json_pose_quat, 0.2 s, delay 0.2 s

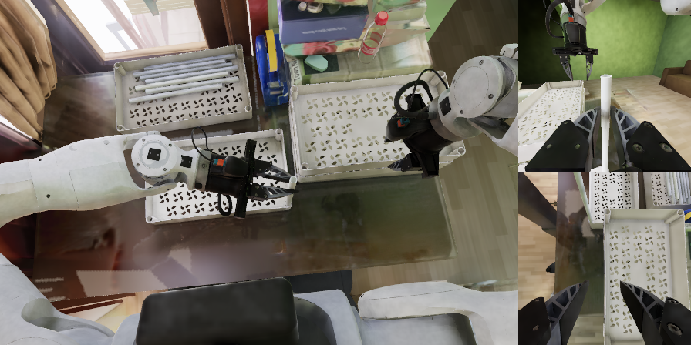R 287 -307 229, 1 26 -97, 100 -2 0, 47. L 243 -100 229, -26 -94 -21, -96 27 0, 12. Camera 96 -49 892, 27 1 -96, -11 -99 -4
{"right": {"position": [0.287, -0.307, 0.229], "rotation": [0.090, -0.708, -0.694, -0.093], "gripper": 0.047}, "left": {"position": [0.243, -0.100, 0.229], "rotation": [0.500, 0.472, -0.619, 0.380], "gripper": 0.012}}

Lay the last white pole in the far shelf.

{"right": {"gripper": 0.048}, "left": {"position": [0.243, -0.101, 0.247], "gripper": 0.008}}
